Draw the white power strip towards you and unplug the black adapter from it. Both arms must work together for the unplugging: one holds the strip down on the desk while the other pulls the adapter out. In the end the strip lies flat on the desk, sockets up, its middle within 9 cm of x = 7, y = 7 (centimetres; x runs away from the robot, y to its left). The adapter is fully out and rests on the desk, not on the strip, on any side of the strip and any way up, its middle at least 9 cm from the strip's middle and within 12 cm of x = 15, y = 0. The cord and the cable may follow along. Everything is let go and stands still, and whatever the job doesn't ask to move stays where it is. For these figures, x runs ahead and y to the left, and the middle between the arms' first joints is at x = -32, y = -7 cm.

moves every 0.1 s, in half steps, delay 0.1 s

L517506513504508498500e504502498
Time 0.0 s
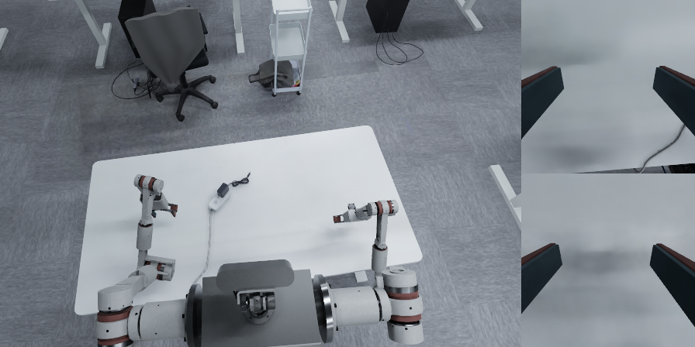C561 R591836373496597524599501511079e614822299 L394831376500600498600500504079e390811315

R498504494 L565518547516528497500e514506497
R498506494 L624528578528548496500e529512492
R498504496 L672528583535562493500e539514491
R498504496 L693520573535564491500e541514489
R498504496 L677510548531554490500e535512491
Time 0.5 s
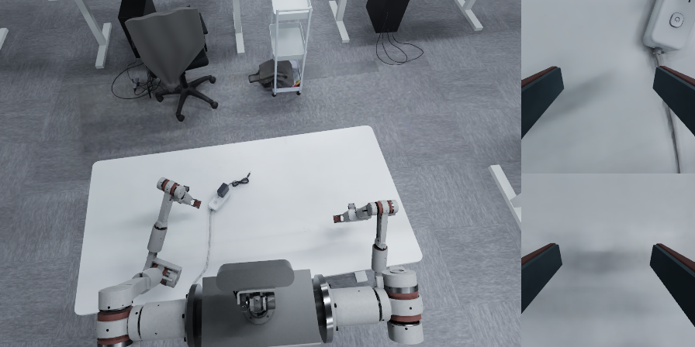C561 R591836373496597524599501511079e614822299 L424836393510597520594498465079e396813313

L617502521521534494500e521508492
L542502503506512498500e506502496
L504502498
hold
hold
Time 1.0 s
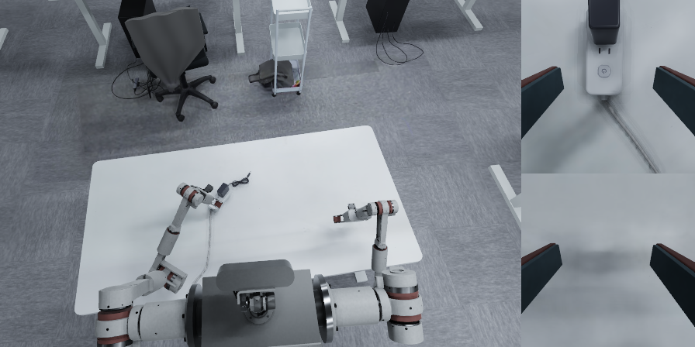C561 R591836373496597524599501511079e614822299 L445837398519594529584499446079e401814312

hold
L500512504
L502524506
L500522504
L500522504500502500500
L502526504
L500524502
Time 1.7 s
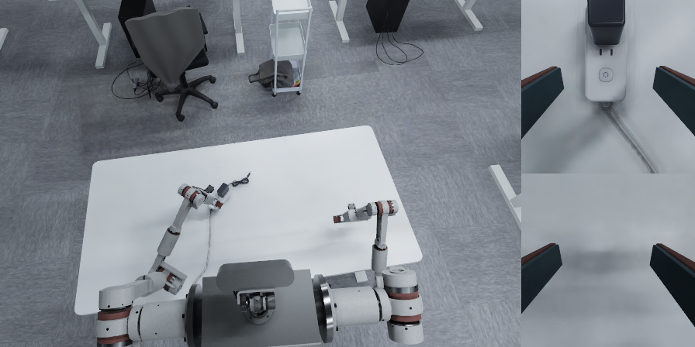C561 R591836373496597524599501511079e614822299 L445842399520594529584499446079e400815310

L500522504500502502483
L502526506500502502483
L502522504500500500489
L500522504
L500526504
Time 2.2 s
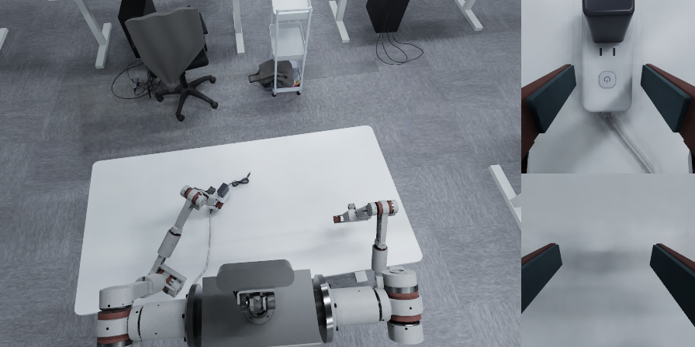C561 R591836373496597524599501511079e614822299 L446848401519594529584500445061e400816309

L500524502498502500500
L500516500
L500512500
L500508500500500502460
L498504500500500502460
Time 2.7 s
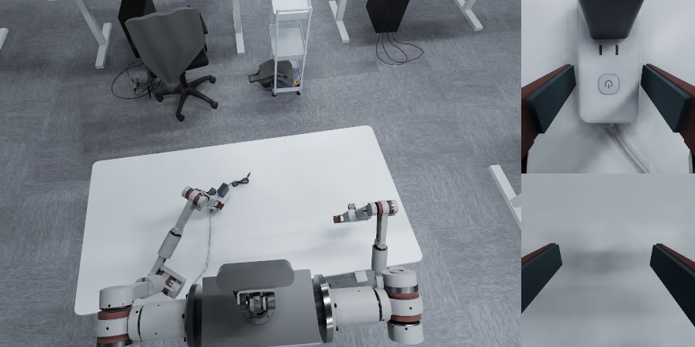C561 R591836373496597524599501511079e614822299 L446852402520594529583500445056e399817307

L500500500500500500460
L500500500500500500460
L500500500500500500460
L500500500500500500460
L505500488
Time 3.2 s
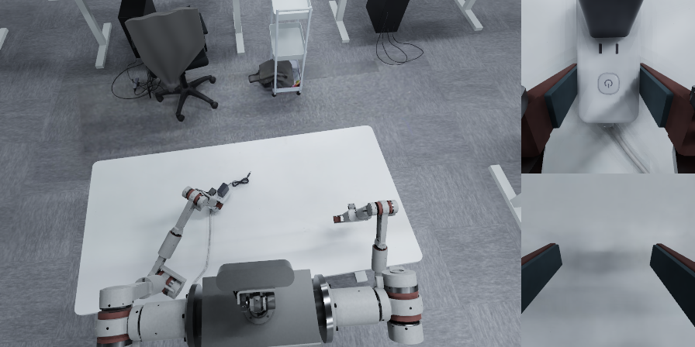C561 R591836373496597524599501511079e614822299 L446852402519594529583500445050e400817307

L512500479
L514502475
L509502481
L509500481
L512500477
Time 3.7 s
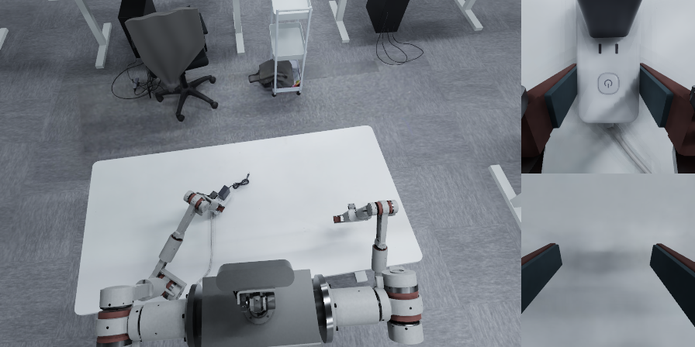C561 R591836373496597524599501511079e614822299 L448852397519594530584501445050e400818304

L514502475
L512500479
L512500479
L512500477
L514500475
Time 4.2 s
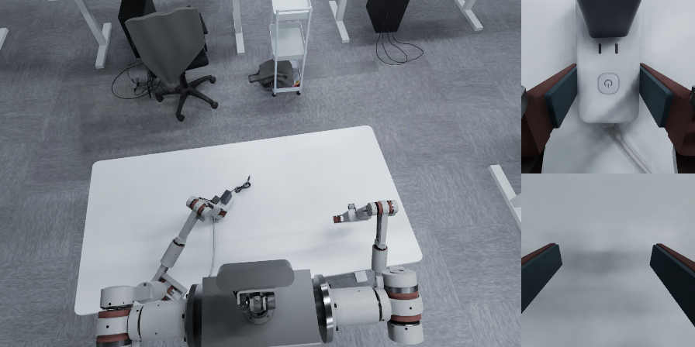C561 R591836373496597524599501511079e614822299 L451853391519594530584501445050e402820300

L512500479
L512502479
L514502477
L514500475
L512500479
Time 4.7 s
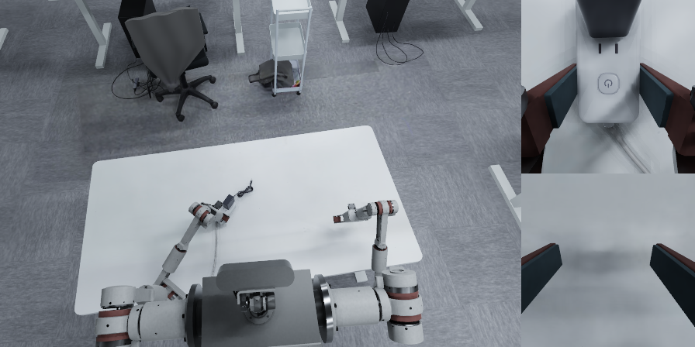C561 R591836373496597524599501511079e614822299 L454853385519594530584501445050e403822296

L512500479e513508481
L512500477
L514502477
L512502479
L507500486
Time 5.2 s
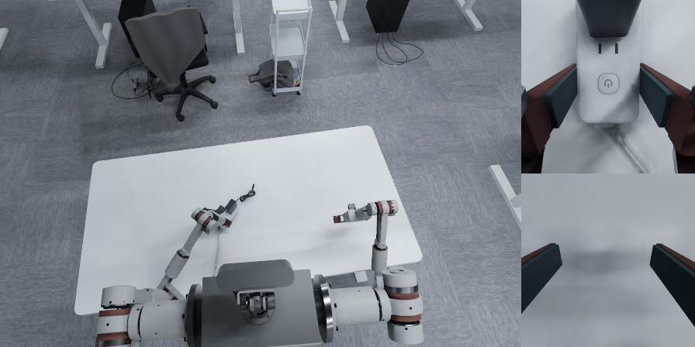C561 R591836373496597524599501511079e614822299 L457853380519594530584501445050e405824292

L507500488
L507500486
L507500485
L507500486
L507500488
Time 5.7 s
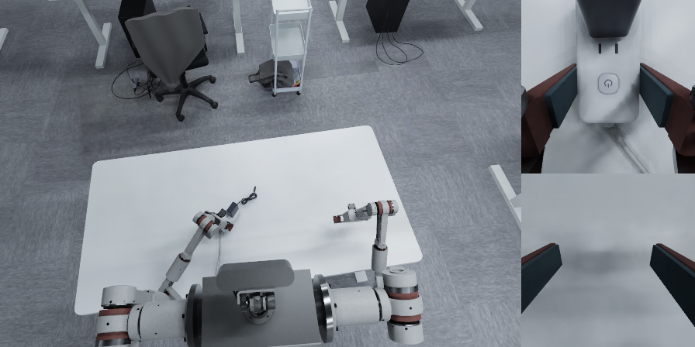C561 R591836373496597524599501511079e614822299 L459853376519594530584501445050e406824290

L505500488
L505500488
L504502494
L502502494
L503500492
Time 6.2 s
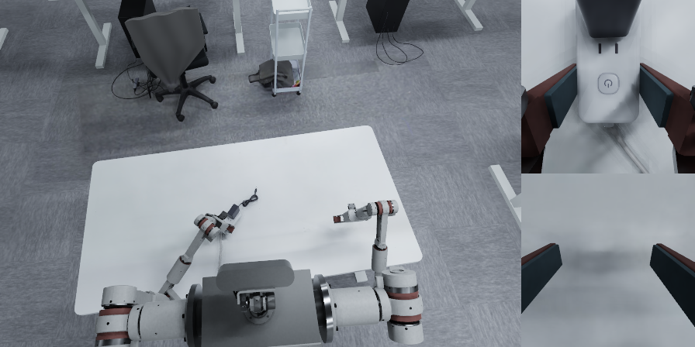C561 R591836373496597524599501511079e614822299 L460853374519594529584501445050e407825288

L505500492
L504500494
L504502494
L502502494
L502500494
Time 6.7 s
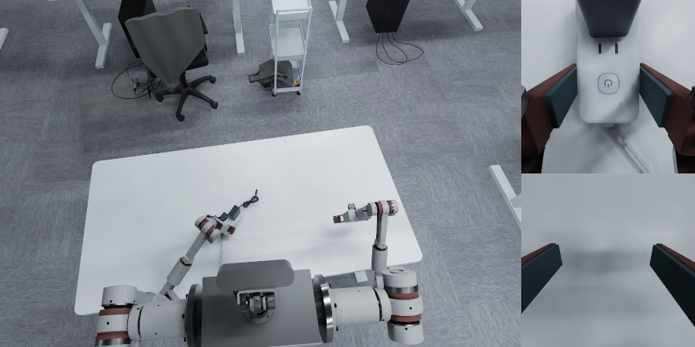C561 R591836373496597524599501511079e614822299 L461853372519594530583501445050e407825287

L502500494
L502502494
L502502494
L502500496
L502502496
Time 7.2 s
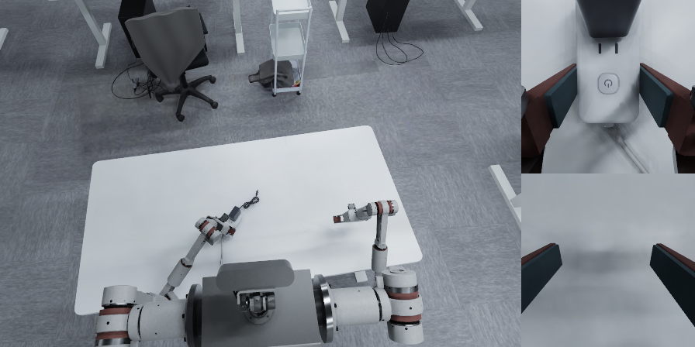C561 R591836373496597524599501511079e614822299 L461853371519594530583501445050e407825286

L502502494
L502500494
L502502494e492500501
L502502494e492500501
hold
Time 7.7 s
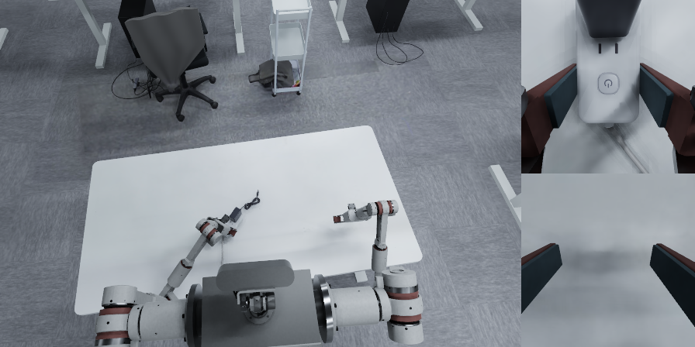C561 R591836373496597524599501511079e614822299 L462853370519594530583500445050e407826286

hold
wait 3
R494500504e498500504
R475504510498502506500e489500511
R450508518495504512500e478500522
R424508526493506514500e467498534
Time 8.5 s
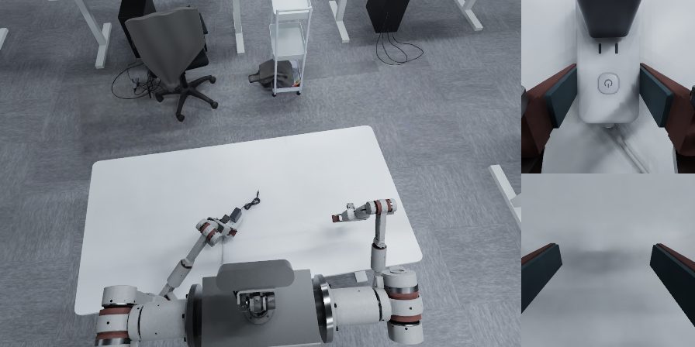C561 R588837374494597522600504509079e613822301 L463853370519594530583500445050e407826286

R401508533491508517500e456494545
R381508537489508519500e448492550
R365506536487508519500e439486558
R349500533485508519500e433480563
R340496526481510517500e429474567
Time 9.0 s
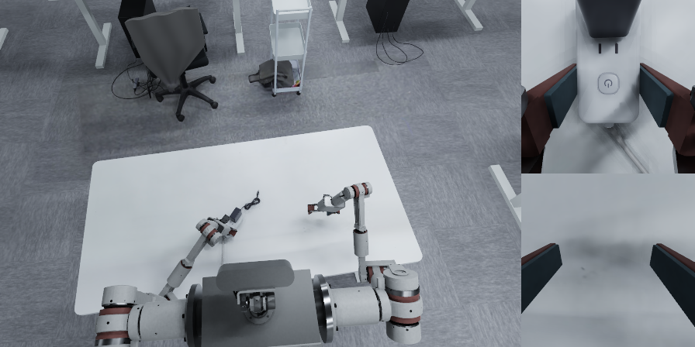C561 R557840383479597513598521499079e600819313 L463853370519594530583500445050e407826286

R334490519479510512500e425466568
R333488511479512508500e420458570
R337486504480512504500e421454566
R346486494478512498500e421446562
R358484489481516492500e421440560
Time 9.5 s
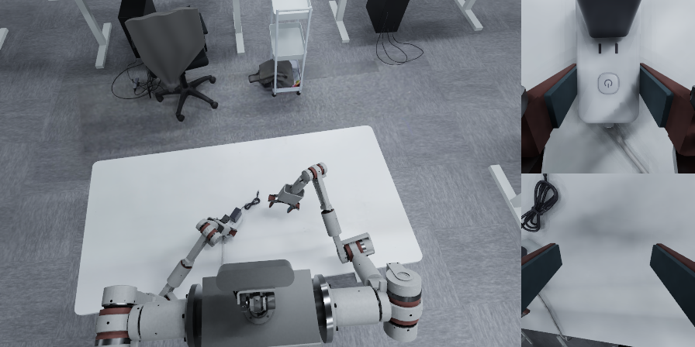C561 R513838386471596496594528481079e580810331 L463853370519594530583500445050e407826286

R371486484485516489500e426440551
R385490483487516487500e428438545
R403494485489518485500e433438537
R421496486493520483500e440440529
R437496489495520482500e446444524
